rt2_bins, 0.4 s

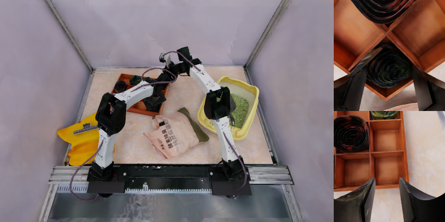R 544 10 132, 24 81 -54, 96 -29 -1, 39. L 397 79 57, 37 24 -90, 53 -85 -1, 71. Camera -117 -26 874, 50 3 -87, 0 -100 -4

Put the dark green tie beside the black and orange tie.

0 128 128 128 128 128 128 141 128 128 129 128 128 128 54
